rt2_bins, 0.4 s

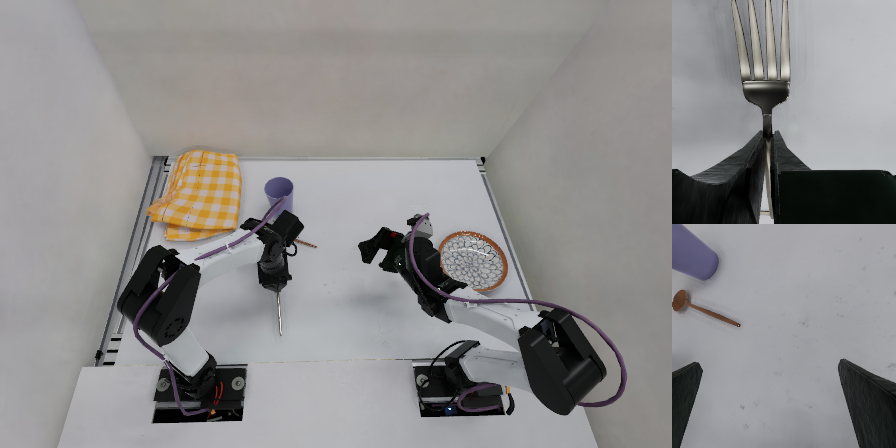R 304 -123 130, 88 34 -34, 11 -83 -54, 96. L 235 141 50, 21 3 -98, 14 -99 0, 7. Camera -192 15 950, 57 -3 -82, -2 -100 2

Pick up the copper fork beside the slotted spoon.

0 128 128 128 128 128 128 1 128 128 128 128 129 128 255
